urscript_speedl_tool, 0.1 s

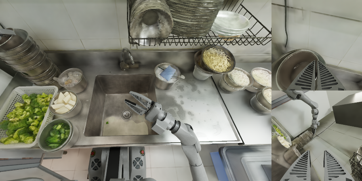R -26 474 240, -84 -27 47, 48 -77 42, 45. L -618 322 520, -11 51 85, 97 -15 21, 3. Camera 755, 1 86 51, 100 -1 0

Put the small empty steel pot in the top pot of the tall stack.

speedl(in_tool([0.010, 0.007, 0.027, 0.05, 0.12, -0.29]), a=5) # right
rq_move(173) # right
speedl(in_tool([-0.022, -0.009, 0.025, -0.01, -0.08, -0.02]), a=5) # left
rq_move(255) # left
